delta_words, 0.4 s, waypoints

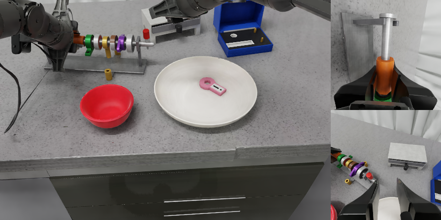R 13 311 584, -38 61 69, 87 0 48, 29. L -228 409 628, 9 70 71, 8 -72 69, 24. Camera 480, -2 72 69, 100 2 0

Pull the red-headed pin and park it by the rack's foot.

R left 38 down 26 tipnear 3 ccw 3 tipright 2 close 1 L right 0 close 24
